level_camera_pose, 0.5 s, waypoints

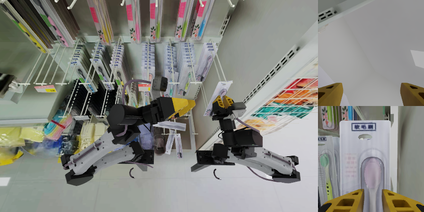R 262 515 329, -10 -28 95, 99 3 12, 18. L 76 339 201, 85 -53 -1, -48 -76 -43, 61. Camera 1382, 0 87 49, 100 0 0
R566629332490472595599503512018 L519585300585447499452424457061

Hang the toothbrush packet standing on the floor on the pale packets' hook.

R565630336497476597600495502003 L519585300585447499452424457060
